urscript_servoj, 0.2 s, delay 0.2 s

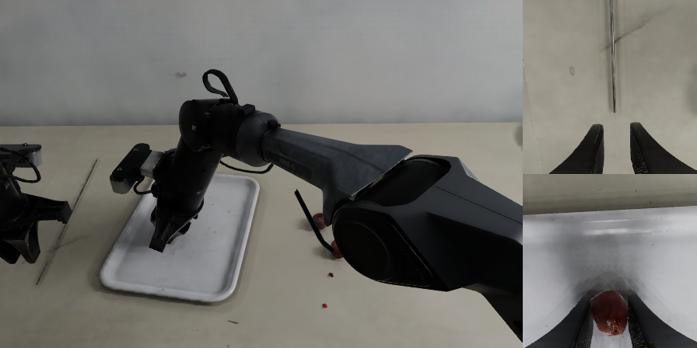R joints 33 154 -136 17 59 -44, 411 126 17, 8 40 -91, 98 -20 -1, 25. L joints -3 107 -64 -1 52 -2, 335 297 63, 1 0 -100, 3 -100 0, 20. Camera 1 -18 459, 77 -1 -63, -2 -100 -1
servoj([0.5714, 2.6928, -2.3804, 0.3048, 1.0383, -0.7674]) # right
rq_move(192) # right
servoj([-0.0501, 1.8689, -1.1251, -0.0193, 0.9054, -0.0268]) # left
rq_move(204) # left

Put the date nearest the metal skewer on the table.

servoj([0.5210, 2.4884, -2.1020, 0.3490, 0.9361, -0.9108]) # right
rq_move(214) # right
rq_move(203) # left
